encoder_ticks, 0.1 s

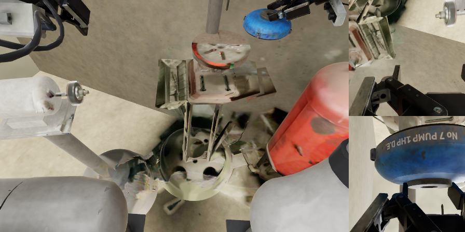R joints -12 24 -15 -94 60 89 -124, 635 -258 1153, 13 83 -54, -99 15 -2, 61. L joints 4 -63 7 -159 3 126 9, 349 267 1250, 49 1 -87, 2 100 2, 88. Camera -39 6 1472, 60 6 -80, 6 -100 -3
1913,2323,1878,982,2730,3064,634,61,2095,1330,2122,238,2078,3478,2149,88

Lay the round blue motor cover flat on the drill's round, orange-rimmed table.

1969,2175,1885,800,2768,3177,661,21,2095,1330,2122,238,2078,3478,2149,88
